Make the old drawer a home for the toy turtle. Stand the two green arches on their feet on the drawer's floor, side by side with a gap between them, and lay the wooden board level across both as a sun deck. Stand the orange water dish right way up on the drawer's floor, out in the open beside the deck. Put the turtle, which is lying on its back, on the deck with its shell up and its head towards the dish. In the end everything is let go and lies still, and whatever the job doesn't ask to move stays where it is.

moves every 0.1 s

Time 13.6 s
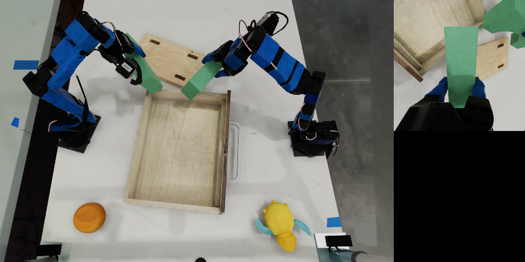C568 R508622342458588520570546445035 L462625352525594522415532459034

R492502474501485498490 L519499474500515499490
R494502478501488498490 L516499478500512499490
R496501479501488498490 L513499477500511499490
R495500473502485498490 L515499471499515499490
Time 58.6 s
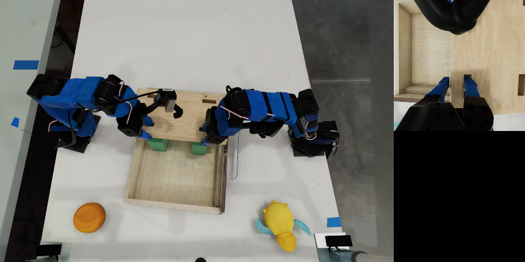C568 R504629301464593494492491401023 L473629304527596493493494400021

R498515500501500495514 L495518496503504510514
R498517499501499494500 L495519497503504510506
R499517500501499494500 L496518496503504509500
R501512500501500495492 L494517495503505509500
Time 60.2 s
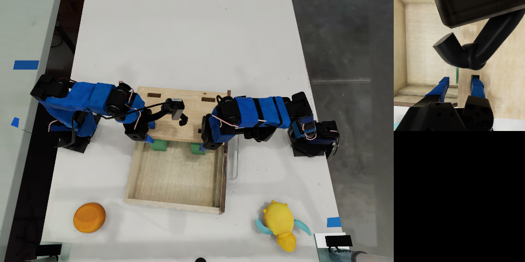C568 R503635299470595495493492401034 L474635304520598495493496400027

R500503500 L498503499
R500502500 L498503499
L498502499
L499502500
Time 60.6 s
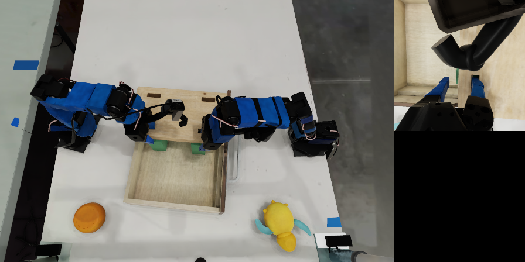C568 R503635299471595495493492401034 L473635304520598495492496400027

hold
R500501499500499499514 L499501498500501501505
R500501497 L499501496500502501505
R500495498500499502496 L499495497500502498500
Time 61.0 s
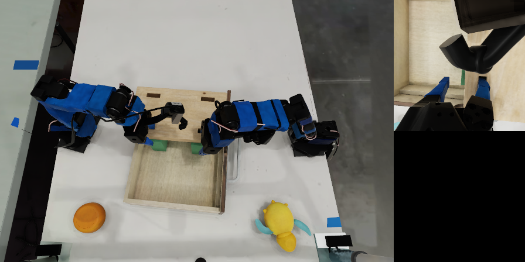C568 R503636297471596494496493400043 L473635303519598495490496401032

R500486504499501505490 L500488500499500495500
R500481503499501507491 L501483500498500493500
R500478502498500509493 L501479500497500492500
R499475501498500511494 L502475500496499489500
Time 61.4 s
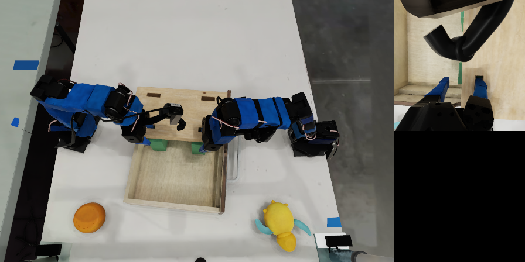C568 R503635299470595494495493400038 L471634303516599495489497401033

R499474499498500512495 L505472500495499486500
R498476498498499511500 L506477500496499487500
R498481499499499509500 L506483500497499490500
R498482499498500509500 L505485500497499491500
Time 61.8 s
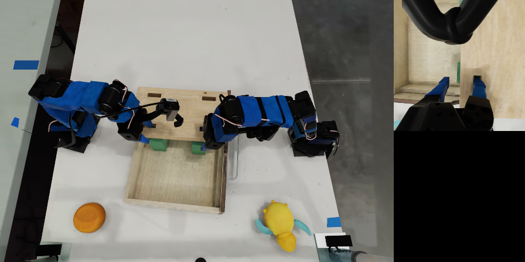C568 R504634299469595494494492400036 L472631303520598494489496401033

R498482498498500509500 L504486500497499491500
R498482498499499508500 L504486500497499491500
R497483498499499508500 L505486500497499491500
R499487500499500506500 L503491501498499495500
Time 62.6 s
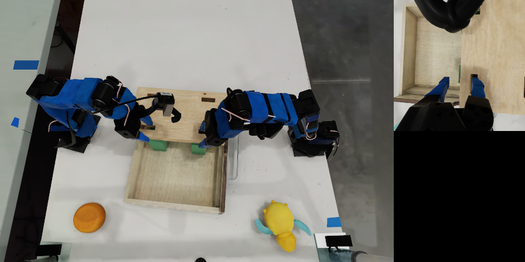C568 R502629299460592493495490401034 L472628303527596492488495401033

hold
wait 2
R501497500501497502500 L499499497500504499500
R502495500502493504500 L499497493501508498500
R502493500504489507500 L497496489502514497505
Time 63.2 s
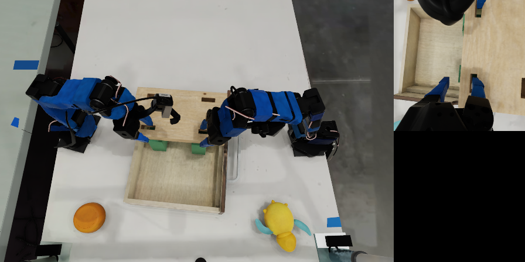C568 R503627299457590492501492400034 L472627302528596491482496402033

R503492501506487508500 L495496486503518497505
R504492501507486508500 L494497486503520497506
R504493501507486508500 L494498485503520497500
R503493501508486508500 L493499485504520498506
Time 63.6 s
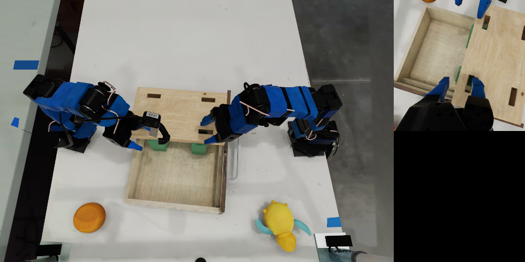C568 R504623299447585490522503403034 L471626296530594487456502410039

R504495501508486507500 L492500486504520499500
R504495501509486507500 L492501486504520499506
R504495501509486507500 L492502487504520499500
R504497502509487506500 L491503487504520499506
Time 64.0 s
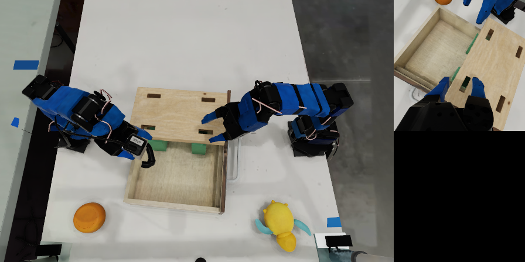C568 R506621300441580489539516409034 L468626291528595484435507424045

R504497502510487506500 L491503487504520499500
R504496502510487506505 L490503487505520500506
R504496503510488506505 L490504487505519500500
R504497503510488506505 L490505487505519500506
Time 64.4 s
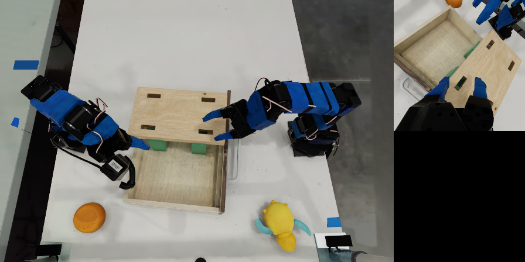C568 R508619300436576488555535424038 L465626285525595482415513448052

R504497504511488507500 L490505488505520500500
R504497504511489506500 L489507489506520500506
R504498504512489505500 L488508489506520501500
R504498504512489506500 L488508489506519501505
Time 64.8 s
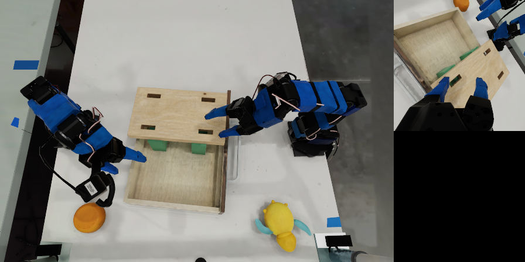C568 R510618301431571488563552442040 L460628280521596481404516475059

R504498504512490506500 L488509490506519501500
R504498504512490506505 L488509491507520501506
R504498504513490505505 L488509490506520501500
R504498505513490505505 L488510490506519501506
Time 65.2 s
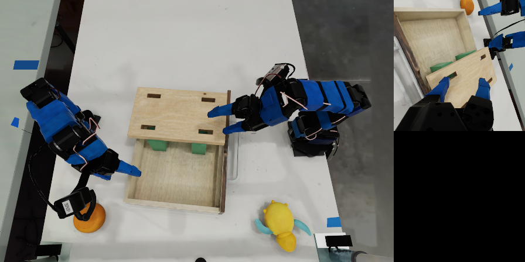C568 R511617302427568489566564461044 L457630277516597483401516500064

R504498505513490506500 L488510491506520501500
R504499504513490505500 L487510491506520502506
R504498504513491505500 L487510491506519502500
R504498504514491505500 L487511492506519502506
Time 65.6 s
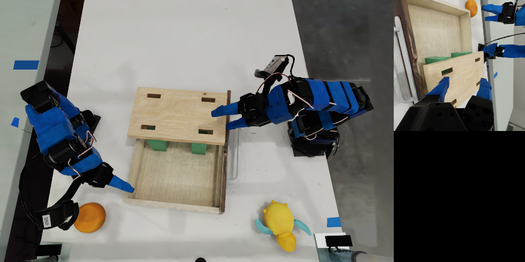C568 R513616303423563490564576487046 L451633273510599487406514531071

R504499504514491505500 L487511492506520501500
R504499504514491505506 L486511493506520502505
R504498504514492505506 L485512493507520502500
R504498504514492504506 L486512494507520502506
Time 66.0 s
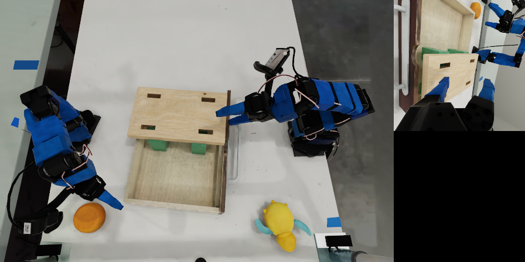C568 R515615304420559492558581512051 L446637270505600492419509557076

R504498504515492504500 L486511494506520502500
R504498505515492505500 L486511494506519502506
R504498505515493505500 L485512494506519502500
R504498504515493504500 L485512495506520502505
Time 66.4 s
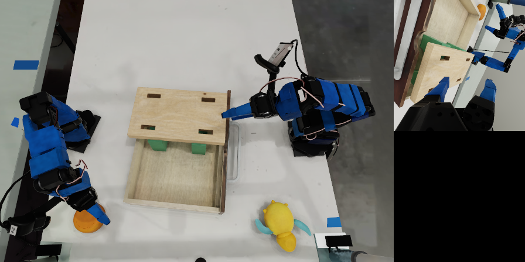C568 R517614305417555494549579537053 L441641268501600500437501578083

R504498504515493504500 L486510495505520502500
R504499504514494504505 L487509495504518502506
R503499503512495503505 L488508496504515501500
R503498503510496503500 L490508497504513501500
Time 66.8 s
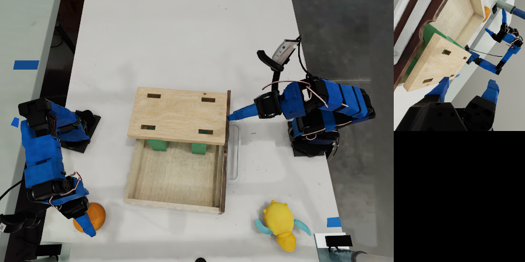C568 R519614306414551496541573555057 L436644266499600506457495590088

R502499502505498502500 L494505499502508501500
R501500502504499501500 L495504499502506501500
R501500502506498501500 L494505499502508501500
R502499503508498502500 L492506499503509501500
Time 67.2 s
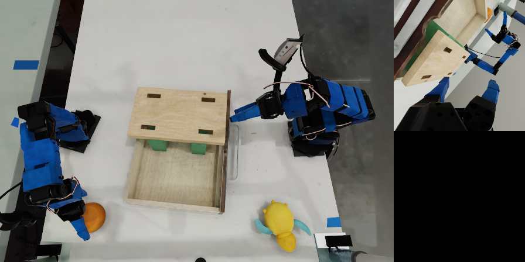C568 R519614307413550497537569562057 L434646265499600507466493594089

R502498503507498502500 L492506499503509501500
R501499502506498502500 L493506499503509501500
R500500502504499500500 L496503499502505501500
L498502499
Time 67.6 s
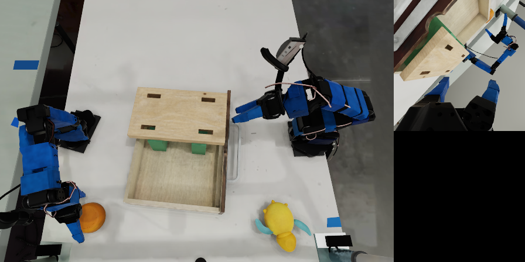C568 R520613307412548497534565568057 L433647265498600509473491596089

hold
L499502501
L498502501
L498501501
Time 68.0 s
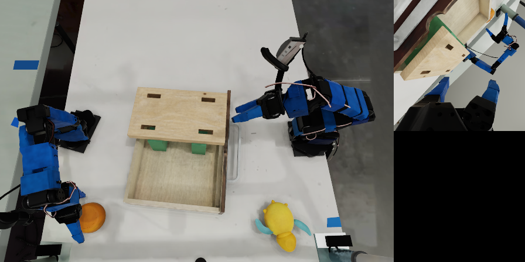C568 R520613307412548498534565568057 L433647265498600509474491596089

hold
hold
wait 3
L500512500
L500520500
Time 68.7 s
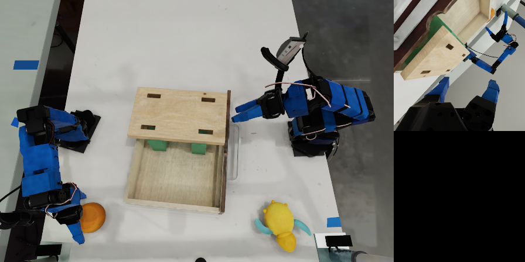C568 R520613308412548498534565568057 L433650264499600509474491596089

L499518503
L499514501
L499513501501501500500
L499513502
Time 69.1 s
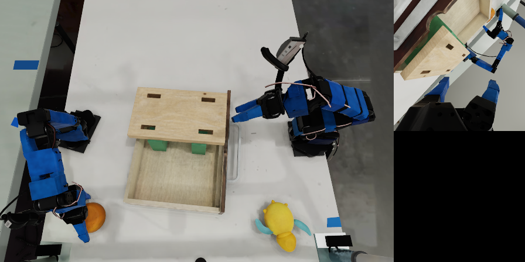C568 R520613308412548498534565568057 L432655265498599510475490596089

L500510501
L500508501
L500506500
L500503498500500500481
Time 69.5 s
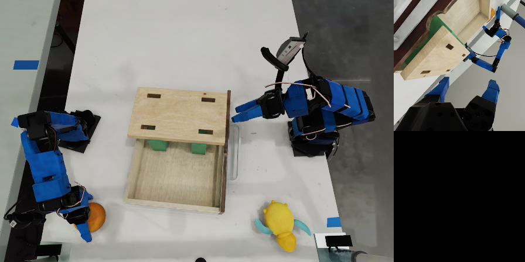C568 R520613308412548498534565568057 L432659265498599511475489596086

L501501496500500500481
L501500494500500500465
L501500494500500500475
L501500497500500500480
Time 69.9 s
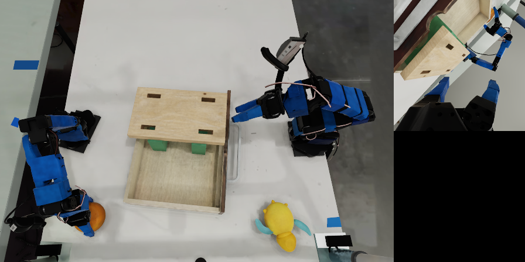C568 R520613308412548498534565568057 L433659263498599510475490596068

L500500499500500500480
L500500501500500500481
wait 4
R499500501502499502500 L500491499497500499490
R497500502504499504500 L500483499494500499490
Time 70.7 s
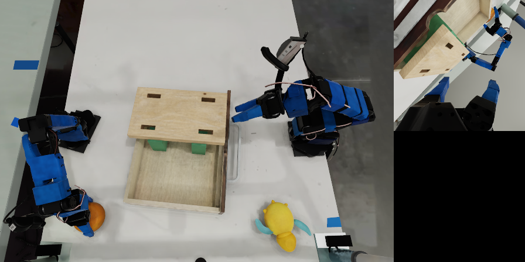C568 R520613308412547498533564569057 L433659263498600509476490596068

R494500503507499506508 L501472499489499498490
R493500504509498507508 L502466500487499497490
R496501503506499504505 L502476500491499498490
R496500503506499504505 L508478500490496498490
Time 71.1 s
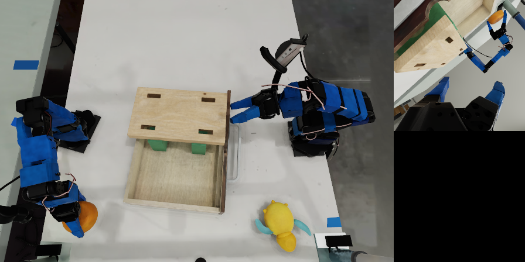C568 R517613309408539501526559577065 L433646262503600493476508597068

R494499504508499506500 L514471499487493497490
R496501504506500504500 L513476499489494497490
R496501504507500504505 L519482500490491497490
R493499504510499506500 L526479501487487496490
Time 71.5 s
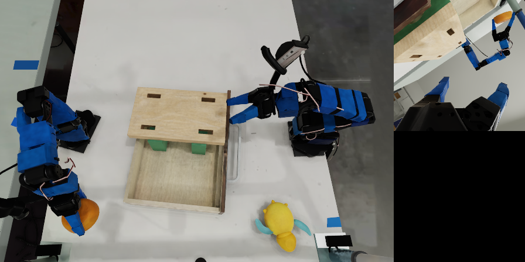C568 R515611311405530504519552583071 L438638262508598480467522592068

R493500505510500507506 L532477501485485494490
R493500506510500507500 L533479502485485494490
R493501506511500505506 L534480505486485493490
R493500506511501505505 L534480507486485493490
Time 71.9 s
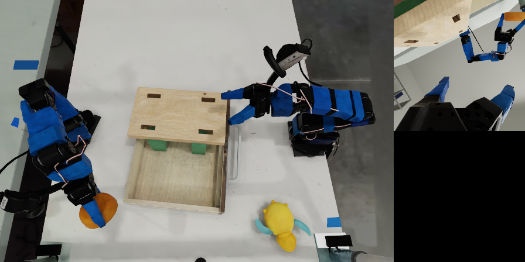C568 R512610313402517508514540591077 L451631264522591465453541578068

R493499506511501506507 L533481510487485492490
R493499506511501506505 L533481511488485492490
R494499506511502505506 L532482514488485491490
R494499506511502505500 L531482516488485490490
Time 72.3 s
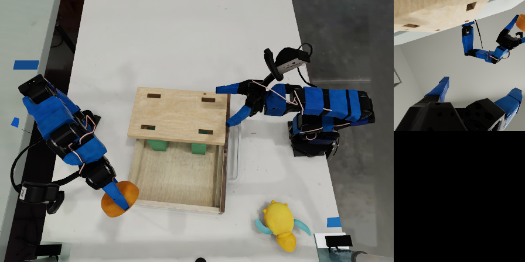C568 R509608315401506511512525596084 L464624268541580456446560559068

R494498507511502505506 L530482519489485490490
R494498507511502505505 L530484520490485490490
R494497506511502505507 L529484522490485489490
R494497506511502505500 L528485523490485488490
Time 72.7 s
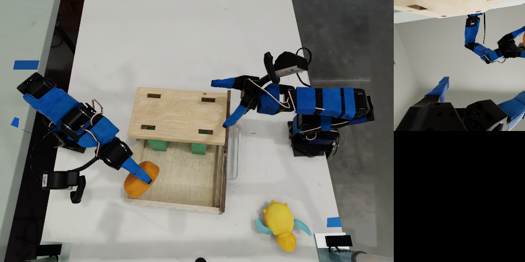C568 R507607318401496515514510598092 L475618276561567457446575539068

R494497506511503505506 L526487524491485488490
R494496506511503505500 L525488526492486487490
R496498504506502503500 L524490528492486487490
R499500502 L523490528492486487490
